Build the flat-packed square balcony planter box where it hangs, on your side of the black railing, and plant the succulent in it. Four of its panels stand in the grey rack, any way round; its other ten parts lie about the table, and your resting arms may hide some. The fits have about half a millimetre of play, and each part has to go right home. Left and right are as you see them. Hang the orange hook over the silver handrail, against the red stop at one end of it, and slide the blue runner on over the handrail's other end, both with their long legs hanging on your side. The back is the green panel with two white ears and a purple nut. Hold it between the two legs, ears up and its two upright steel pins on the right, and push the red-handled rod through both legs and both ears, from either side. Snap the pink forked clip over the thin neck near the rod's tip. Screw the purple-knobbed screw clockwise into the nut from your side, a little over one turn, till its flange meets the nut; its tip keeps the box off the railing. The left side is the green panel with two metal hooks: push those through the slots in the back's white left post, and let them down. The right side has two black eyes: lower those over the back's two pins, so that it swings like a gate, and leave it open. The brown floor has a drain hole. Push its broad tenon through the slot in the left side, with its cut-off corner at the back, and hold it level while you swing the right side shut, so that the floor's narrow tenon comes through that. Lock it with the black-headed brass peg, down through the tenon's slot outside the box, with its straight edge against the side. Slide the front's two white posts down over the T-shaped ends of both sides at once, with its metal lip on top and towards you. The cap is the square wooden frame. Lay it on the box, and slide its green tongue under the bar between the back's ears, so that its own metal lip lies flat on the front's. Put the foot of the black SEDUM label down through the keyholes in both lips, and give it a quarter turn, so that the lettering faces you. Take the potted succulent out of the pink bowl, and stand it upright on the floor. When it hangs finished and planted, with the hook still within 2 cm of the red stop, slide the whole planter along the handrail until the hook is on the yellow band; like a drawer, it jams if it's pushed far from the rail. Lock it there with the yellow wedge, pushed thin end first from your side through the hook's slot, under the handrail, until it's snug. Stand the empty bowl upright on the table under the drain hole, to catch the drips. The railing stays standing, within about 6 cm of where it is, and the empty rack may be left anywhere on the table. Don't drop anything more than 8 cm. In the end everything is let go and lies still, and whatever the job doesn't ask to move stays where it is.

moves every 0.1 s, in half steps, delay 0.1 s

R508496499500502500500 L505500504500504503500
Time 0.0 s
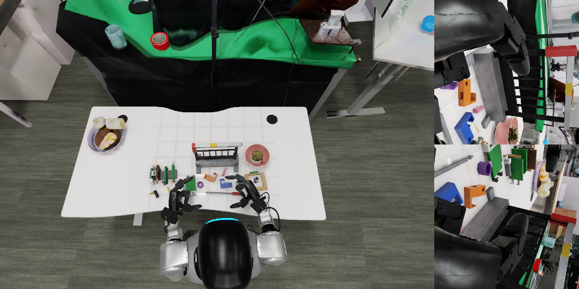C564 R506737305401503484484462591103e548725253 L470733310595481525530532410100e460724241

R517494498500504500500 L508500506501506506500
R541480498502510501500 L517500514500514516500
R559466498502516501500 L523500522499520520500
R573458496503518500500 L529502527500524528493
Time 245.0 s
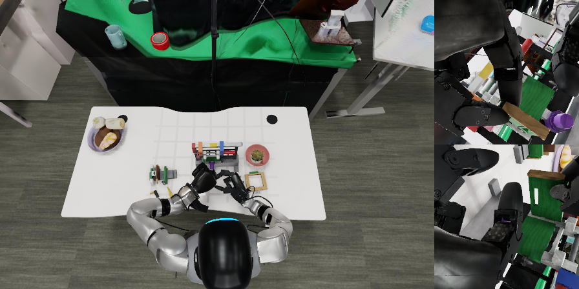C564 R492744317401512493490471595023e553719276 L484728329478563575403497474006e434692281

L498508499500494500498
L497508500
L497506500
L496506499
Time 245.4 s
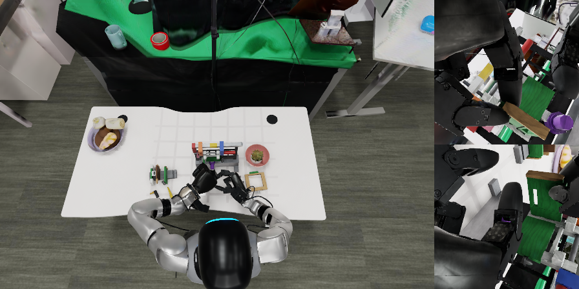C564 R492744317401512493490471595023e553719276 L485728329478562575404499473005e434693281

L496506499
L497506500
L496506502
L496506499
L496506499
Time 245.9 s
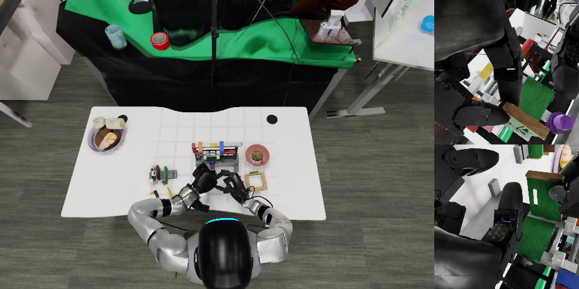C564 R492744317401512493490471595023e553719276 L485728329478562575404499473005e434693282

L496506499
L497506500
L497506500
L496506499
L496506499
L497506500499498502515
L496506499499498502515
L496506499499498502511
L500502497500500500507
L501502498500500500506
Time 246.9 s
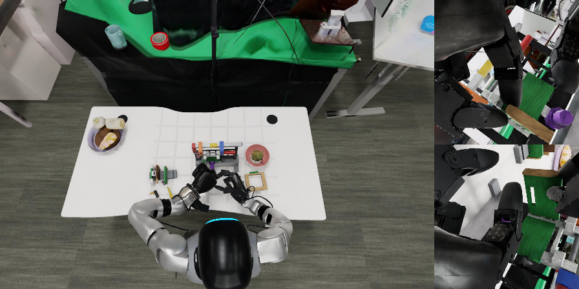C564 R492744317401512493490471595023e553719276 L484729329476562574404498471009e435693282

L501500498500500500505
L501500498500502500505
L501500498500502500505
L501500498500502500505
L500500500500500500505
L500500500500500500505
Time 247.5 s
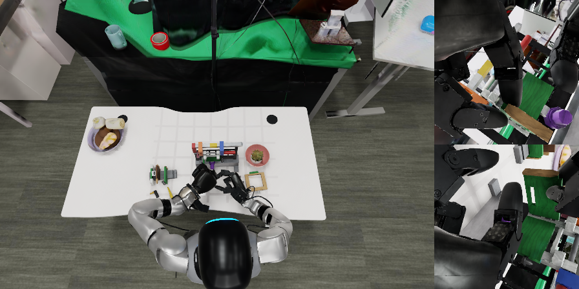C564 R492744317401512493490471595023e553719276 L484729329476562575404498471010e435693281

L500500500500500500505
L500500500500500500505
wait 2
L500498500500500500488
L500498500500500500488
L500500500500500500494
hold
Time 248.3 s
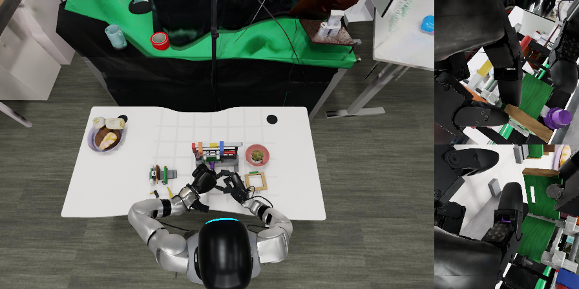C564 R492744317401512493490471595023e553719276 L484729329476562574404497472006e434693281

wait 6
L500498503497500500498
L500498503494500501498
L502496504492498501498
L502494504490498499498
L500496503484498500498
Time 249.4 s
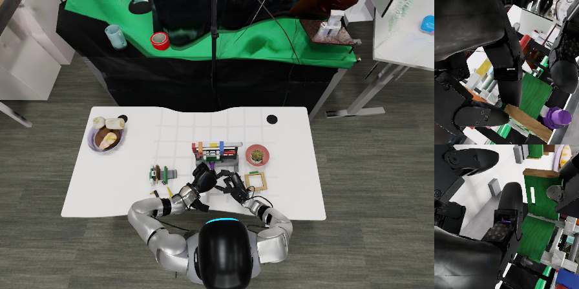C564 R492744317401512493490471595023e553719276 L484729329476564573404496472006e435692282

L499500502483500499498
L499502502487500500498
L498502499496498499498
L498502499497498500515
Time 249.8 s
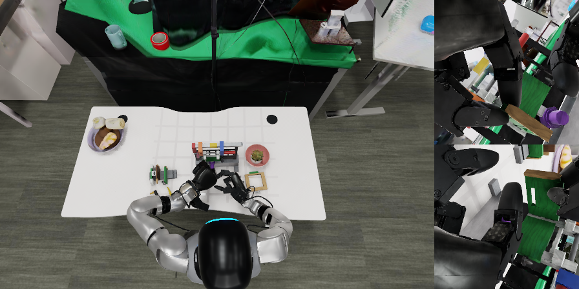C564 R492744317401512493490471595023e553719276 L484729330476569569404494472006e434691283

L498500499500498500515
L498502499500498500511
L500500500500500500508
L501500498500500500506
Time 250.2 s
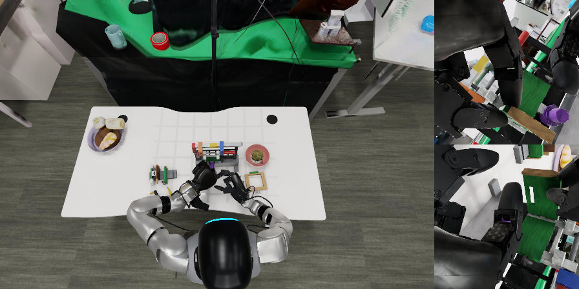C564 R492744317401512493490471595023e553719276 L484729330475569568404494471010e434691283

L501500498500502500506
L501500498500500500505
L500500500500500500505
L500500500500500500505
L500500500500500500505
L500500500500500500505
L500500500500500500505
L500500500500500500505
L502494494500500500505
L505488488
L509476476500500497500
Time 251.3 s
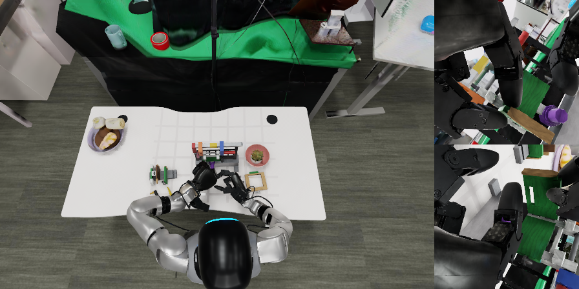C564 R492744317401512493490471595023e553719276 L484729329475570567404494471011e434690282

L510466469
L508462465497496487505
L507464467497492479505
L484466476499486476507
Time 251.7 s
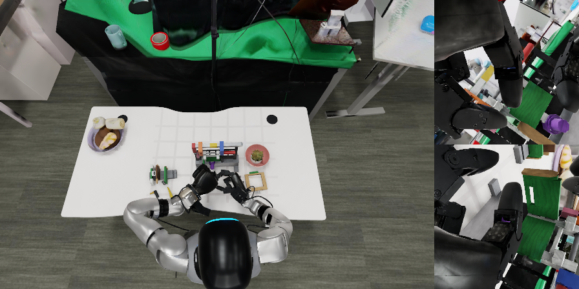C564 R492744317401512493490471595023e553719276 L485724324477572566405497470012e432689281

L462468484504480477507
L442490498505484494508
L437512507506490508507
L433528514504492517506
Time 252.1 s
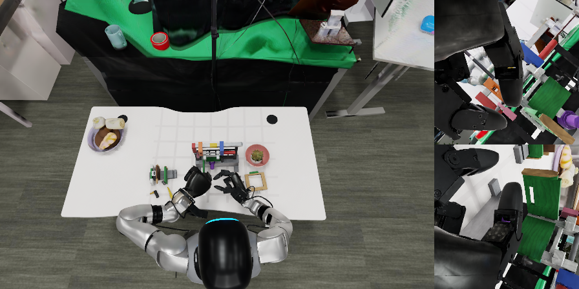C564 R492744317401512493490471595023e553719276 L478720322477572565408506460014e428687275

L427542507499492517506
L426546501496492515506
L426548498494492513506
L425546492495490509506
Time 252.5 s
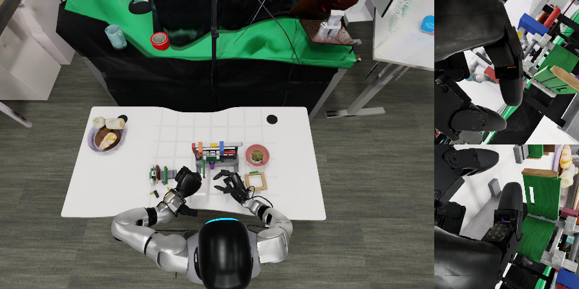C564 R492744317401512493490471595023e553719276 L466726323467569564410498457016e425686271

L422544487495490506506
L421542486495488503505
L420542493494488501506
L423544498493488499506
